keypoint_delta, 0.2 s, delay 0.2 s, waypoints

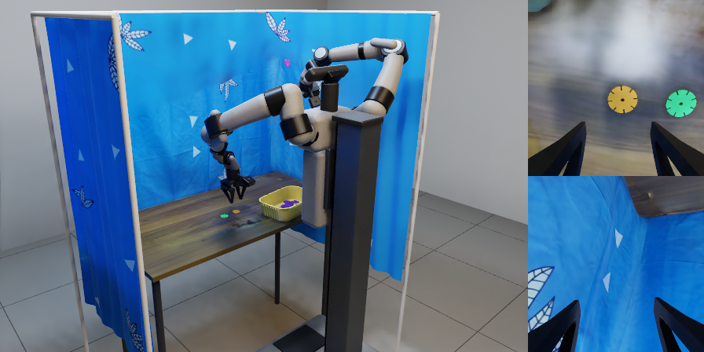R 174 386 2001, 0 78 63, -92 24 -30, 59. L -119 765 1814, 9 99 -6, -67 1 -74, 52. Camera 824, 0 34 94, 100 0 0

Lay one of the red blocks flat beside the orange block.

R500500500505499503497501501 L501470501495499495501501501
